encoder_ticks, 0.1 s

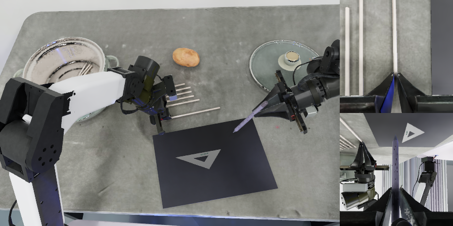R joints 1 120 91 -85 -62 62, 335 -145 138, -21 88 -42, -97 -23 2, 9. L joints -23 117 76 -31 18 50, 383 86 13, 12 -41 -90, -96 -27 0, 4. Camera -3 6 720, 49 9 -87, 7 -100 -7
2056,3412,3084,1078,1345,2754,9,1788,3380,2914,1693,2248,2611,4

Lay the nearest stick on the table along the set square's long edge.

2056,3412,3084,1078,1345,2754,0,1788,3374,2916,1685,2247,2611,0
